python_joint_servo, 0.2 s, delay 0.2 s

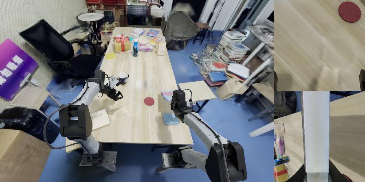R joints 11 68 41 -12 24 99, 353 -253 165, 78 -27 -56, -58 3 -82, 18. L joints 1 95 77 -47 32 34, 386 170 163, 36 -52 -77, -68 -72 16, 98. Camera -113 34 802, 64 -1 -77, 2 -100 3
right.servo_j([0.188, 1.183, 0.724, -0.202, 0.424, 1.722])
right.gripper.move(0.018)
left.servo_j([0.025, 1.660, 1.342, -0.825, 0.555, 0.597])
left.gripper.move(0.098)

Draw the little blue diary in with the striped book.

right.servo_j([0.130, 1.461, 0.672, 0.281, 0.386, 1.645])
right.gripper.move(0.000)
